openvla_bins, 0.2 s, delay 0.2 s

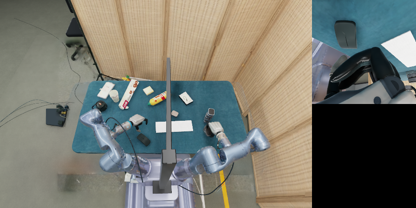R 399 212 1228, -40 53 75, -16 -84 52, 57, tips -25 92 116, -40 139 132, -35 80 77, -48 80 63, -63 77 56. L -101 178 1256, 46 74 49, 63 -66 41, 67, tips 16 87 120, 33 143 134, 34 76 83, 44 79 65, 61 78 58. Camera 1266, -1 -53 -85

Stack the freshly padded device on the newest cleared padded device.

143 123 132 129 132 137 95 128 128 128 128 128 128 128 128 128 128 128 128 128 128 128 128 128 128 128 128 128 181 128 128 128 128 128 128 128 128 128 128 128 128 128 128 128
